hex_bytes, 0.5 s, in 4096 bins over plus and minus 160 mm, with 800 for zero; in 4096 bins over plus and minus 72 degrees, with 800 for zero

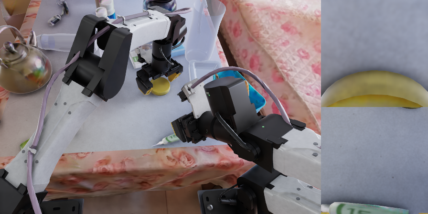R 95 488 307, -39 71 58, 83 0 55, 50. L 28 587 503, -1 100 -2, 79 2 61, 93. Camera 608, 5 82 57, 100 -6 0

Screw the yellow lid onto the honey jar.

80080080080080080076A7F780080D8117F98011DA
